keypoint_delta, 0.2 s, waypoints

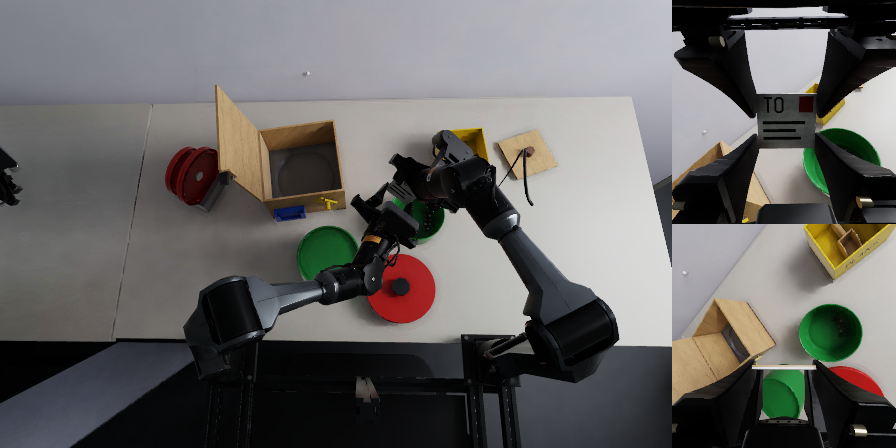R 115 795 337, -26 90 34, 76 41 -50, 63. L 87 829 322, 40 30 87, 76 42 -49, 63. Camera 1031, -5 95 30, 100 5 0

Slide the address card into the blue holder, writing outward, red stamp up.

R500500500532517479469483520 L500500500469483520531517480
